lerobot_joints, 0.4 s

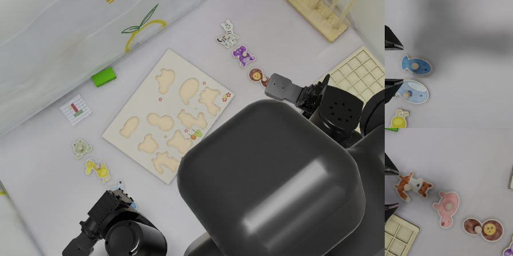R joints 42 -17 14 -132 58 82 62, 118 -281 63, 1 0 -100, 46 -89 0, 38. L joints 13 42 -47 -127 128 -70 68, 202 207 68, 2 -7 -100, 97 24 0, 38. Camera 115 66 1236, 13 -9 -99, -59 -81 0
{"right_j1.pos": 42.0, "right_j2.pos": -17.1, "right_j3.pos": 14.1, "right_j4.pos": -131.7, "right_j5.pos": 58.3, "right_j6.pos": 82.5, "right_j7.pos": 61.7, "right_grip.pos": 35, "left_j1.pos": 13.3, "left_j2.pos": 42.1, "left_j3.pos": -47.3, "left_j4.pos": -126.9, "left_j5.pos": 127.9, "left_j6.pos": -69.6, "left_j7.pos": 68.2, "left_grip.pos": 36}

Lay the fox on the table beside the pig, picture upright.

{"right_j1.pos": 45.3, "right_j2.pos": -19.3, "right_j3.pos": 13.7, "right_j4.pos": -136.5, "right_j5.pos": 66.2, "right_j6.pos": 83.9, "right_j7.pos": 69.9, "right_grip.pos": 100, "left_j1.pos": 17.3, "left_j2.pos": 40.3, "left_j3.pos": -42.4, "left_j4.pos": -130.1, "left_j5.pos": 130.7, "left_j6.pos": -70.9, "left_j7.pos": 65.7, "left_grip.pos": 100}
